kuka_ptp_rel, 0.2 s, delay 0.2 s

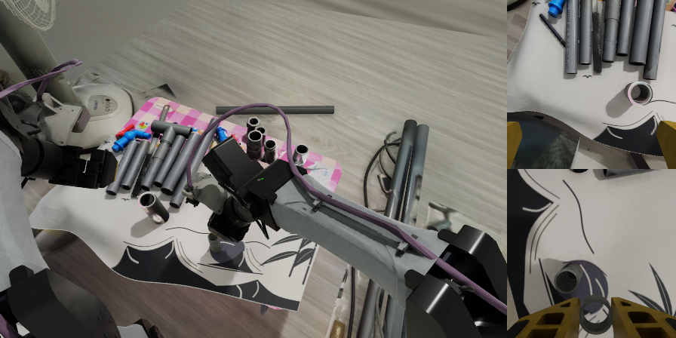R joints 50 102 77 -40 -8 -20, 255 125 110, 16 40 -90, 95 -32 3, 21. L joints 40 83 83 -68 17 37, 276 378 224, 46 1 -89, -2 -100 -1, 94. Camera -11 32 701, 56 7 -83, 12 -99 0

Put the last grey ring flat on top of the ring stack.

R: PTP_REL {A1 0.24, A2 0.30, A3 -0.44, A4 0.73, A5 -0.06, A6 -0.08}
R: GRIP(10.2)
